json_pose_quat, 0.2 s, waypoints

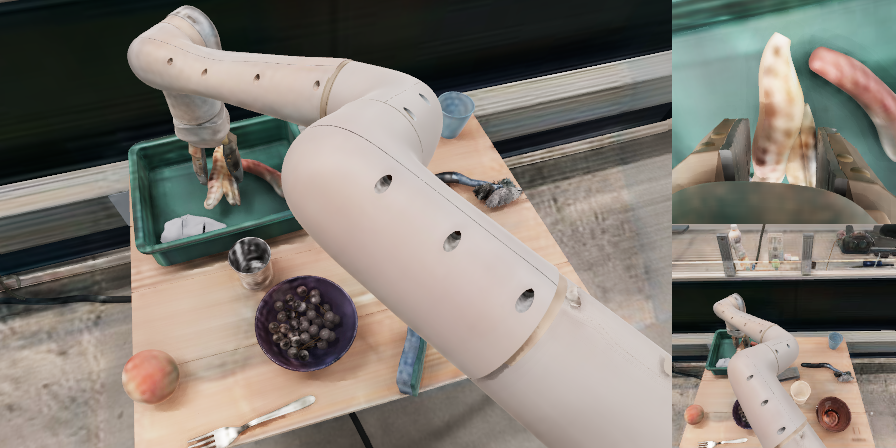R 801 199 52, 1 1 -100, -19 -98 -1, 56. Camera 188 164 736, 53 -18 -83, -32 -95 0
{"arm": {"position": [0.801, 0.199, 0.052], "rotation": [0.005, -0.996, 0.094, -0.005], "gripper": 0.056}}

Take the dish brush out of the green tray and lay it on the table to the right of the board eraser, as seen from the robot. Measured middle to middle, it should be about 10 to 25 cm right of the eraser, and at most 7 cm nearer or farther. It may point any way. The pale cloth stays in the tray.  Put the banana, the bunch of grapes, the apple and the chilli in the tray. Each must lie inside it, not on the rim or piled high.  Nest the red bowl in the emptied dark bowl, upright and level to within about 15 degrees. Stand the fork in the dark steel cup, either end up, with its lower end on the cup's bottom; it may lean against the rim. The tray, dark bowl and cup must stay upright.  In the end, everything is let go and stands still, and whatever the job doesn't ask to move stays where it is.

{"arm": {"position": [0.801, 0.199, 0.041], "rotation": [0.004, -0.994, 0.106, -0.004], "gripper": 0.016}}
